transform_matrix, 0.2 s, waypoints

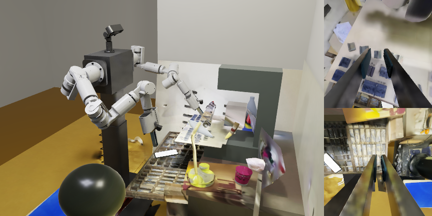R 444 -348 42, 21 -1 -98, -1 -100 0, 8. L 597 146 40, 56 17 -81, 28 -96 0, 26. Camera 939 -1617 742, -32 88 -34, 94 34 0
right matrix: 0.978 -0.008 0.208 0.444 -0.007 -1.000 -0.006 -0.348 0.208 0.005 -0.978 0.042; gripper: 0.008
left matrix: 0.781 0.282 0.557 0.597 0.228 -0.959 0.167 0.146 0.582 -0.004 -0.813 0.040; gripper: 0.026

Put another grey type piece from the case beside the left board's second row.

right matrix: 0.978 -0.002 0.210 0.444 -0.002 -1.000 -0.001 -0.346 0.210 0.000 -0.978 0.043; gripper: 0.006
left matrix: 0.778 0.284 0.560 0.597 0.233 -0.959 0.163 0.145 0.584 0.004 -0.812 0.043; gripper: 0.029
